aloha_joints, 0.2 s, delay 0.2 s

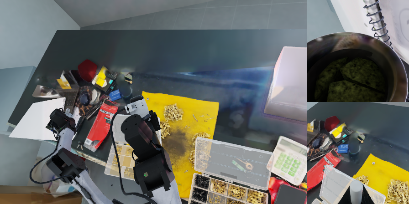R joints 40 117 127 -38 -9 15, 428 167 346, 57 68 -46, 62 -72 -30, 5. L joints 55 153 123 2 -48 88, 275 846 81, -27 91 -32, -24 -38 -89, 71. Camera 322 -140 875, 25 43 -87, 30 -89 -35
[0.958, 2.666, 2.144, 0.034, -0.842, 1.540, 0.76, 0.697, 2.039, 2.218, -0.657, -0.156, 0.260, 0.06]

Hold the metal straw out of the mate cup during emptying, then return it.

[0.943, 2.714, 2.209, -0.067, -0.912, 1.715, 0.32, 0.697, 2.039, 2.218, -0.657, -0.156, 0.260, 0.00]
